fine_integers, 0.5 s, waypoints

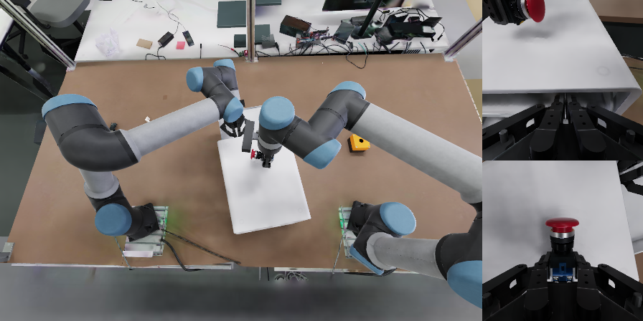R 207 -60 342, 0 0 -100, 99 -16 0, 27. L 305 45 262, -80 -15 -57, -18 98 -1, 1. Camera -43 -1 1033, 32 4 -95, 0 -100 -5
20709,-6028,34166,-23911,-20333,-41,2747,30502,4519,26176,1981,-21746,1110,134

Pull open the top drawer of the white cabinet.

20704,-6029,34170,-23909,-20327,-22,33,29414,4378,24761,2011,-21732,1090,2
